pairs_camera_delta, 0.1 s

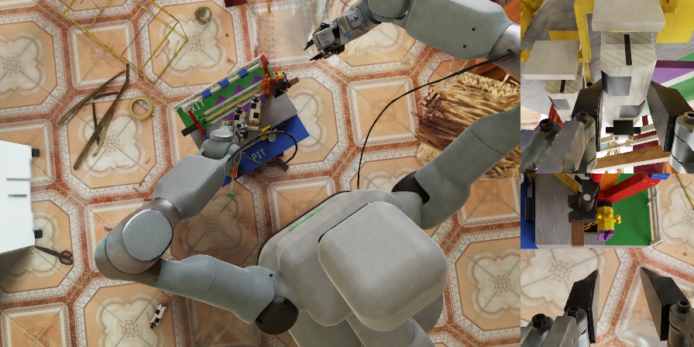R 144 -352 1012, -49 12 86, -50 -85 -16, 32. L -74 -169 1154, 9 -40 91, -99 -13 5, 30. Camera 1533, 0 -5 -100

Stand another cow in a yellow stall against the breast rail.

R: grip=+1 | L: position x=-2 y=-1 z=+8 rotation rx=-1.5 ry=+1.0 rz=-0.1 grip=-30
